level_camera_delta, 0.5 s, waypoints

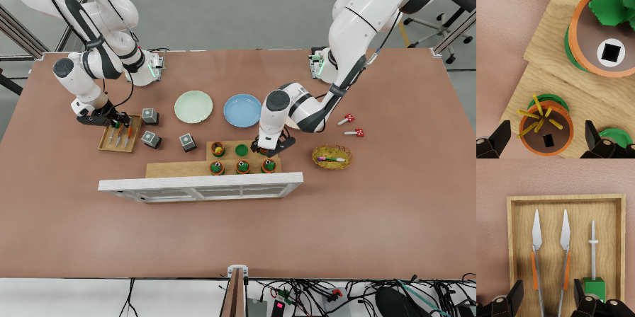R -587 870 483, -1 100 -8, -100 0 9, 62. L 109 862 362, 0 100 0, -86 0 -51, 87. Camera 935, -2 94 33, 100 2 0

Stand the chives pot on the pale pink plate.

R500500500500499500500 L501498500501500499460
